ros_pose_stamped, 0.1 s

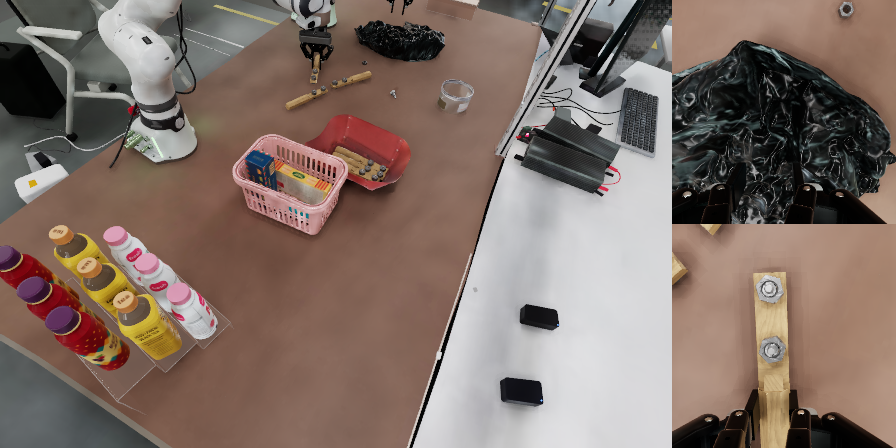R 179 136 23, 0 0 -100, -94 -35 0, 27. L 379 499 160, 0 0 -100, -96 -29 0, 44. Camera 847 -1137 852, -22 55 -80, 89 45 6
right_pose: {position: {x: 0.1791, y: 0.1364, z: 0.0230}, orientation: {x: -0.822, y: 0.569, z: 0.003, w: 0.001}}
right_gripper: {position: 0.0269}
left_pose: {position: {x: 0.3788, y: 0.4992, z: 0.1597}, orientation: {x: 0.804, y: -0.595, z: -0.002, w: 0.001}}
left_gripper: {position: 0.0439}

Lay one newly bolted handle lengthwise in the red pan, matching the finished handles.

right_pose: {position: {x: 0.1799, y: 0.1348, z: 0.0254}, orientation: {x: -0.824, y: 0.566, z: -0.001, w: -0.002}}
right_gripper: {position: 0.0004}
left_pose: {position: {x: 0.3786, y: 0.4991, z: 0.1596}, orientation: {x: 0.804, y: -0.595, z: -0.001, w: 0.001}}
